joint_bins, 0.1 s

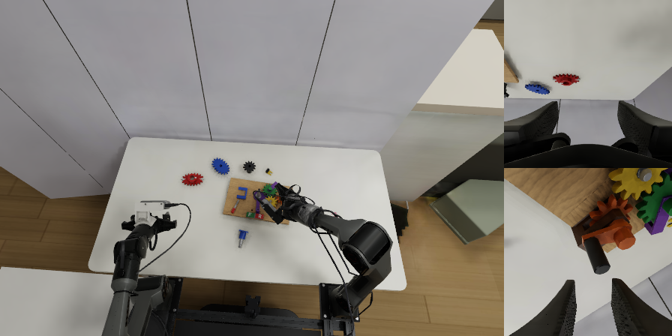R joints 46 100 -52 -51 39 -53, 329 -145 109, 51 -14 -85, 66 69 29, 26. L joints 11 43 -24 -5 33 9, 220 325 185, 68 5 -73, -6 100 1, 69. Camera -95 6 1091, 49 0 -87, 3 -100 1

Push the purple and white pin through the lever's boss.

119 121 139 120 111 140 67 128 128 128 128 128 128 177
